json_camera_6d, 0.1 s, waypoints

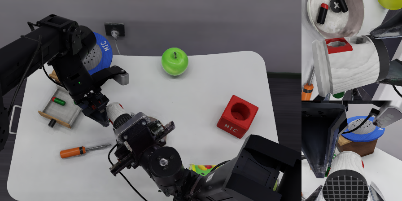R -58 59 770, -58 -59 57, 79 -59 19, 48. L -112 46 783, 40 75 53, 47 34 -82, 21. Camera 865, 2 -43 -90
{"right": {"position": [-0.058, 0.059, 0.770], "rotation": [-0.222, -0.557, -0.800, 0.787, -0.587, 0.190], "gripper": 0.048}, "left": {"position": [-0.112, 0.046, 0.783], "rotation": [0.789, -0.575, 0.216, 0.468, 0.336, -0.817], "gripper": 0.021}}

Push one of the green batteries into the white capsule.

{"right": {"position": [-0.055, 0.057, 0.769], "rotation": [-0.210, -0.557, -0.804, 0.796, -0.575, 0.190], "gripper": 0.038}, "left": {"position": [-0.124, 0.051, 0.781], "rotation": [0.790, -0.576, 0.208, 0.465, 0.342, -0.817], "gripper": 0.021}}
